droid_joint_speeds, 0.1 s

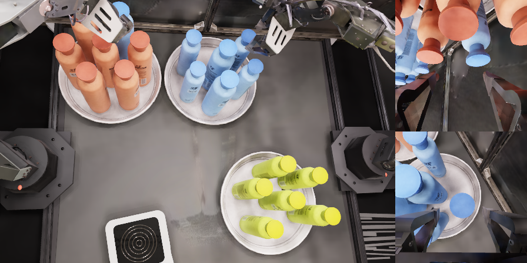R joints -37 7 1 4 55 -9, 293 -85 196, 23 40 -89, 87 -49 0, 65. L joints 50 -26 28 -2 46 9, 288 245 264, 44 -47 -77, 74 67 1, 65. Camera -109 192 846, 23 -18 -96, -5 -98 17

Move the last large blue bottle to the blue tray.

[0.08, -0.45, 0.31, -0.15, -0.08, 0.34, 0.00, 0.58, -0.17, 0.29, -1.07, -0.35, 1.43, 0.01]
